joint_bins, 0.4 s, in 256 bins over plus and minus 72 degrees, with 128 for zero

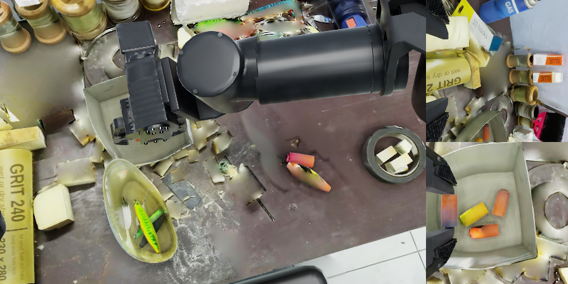R joints -84 -21 101 -93 -157 9 -66, 437 47 49, 17 12 -98, -3 -99 -13, 49. L joints 19 9 28 -154 -13 72 -55, 374 331 144, 79 -22 -57, -26 -96 0, 82. Camera 167 -3 767, 30 -8 -95, -26 -97 0

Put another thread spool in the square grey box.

131 128 127 129 130 129 128 121 128 128 128 128 128 128 128 255
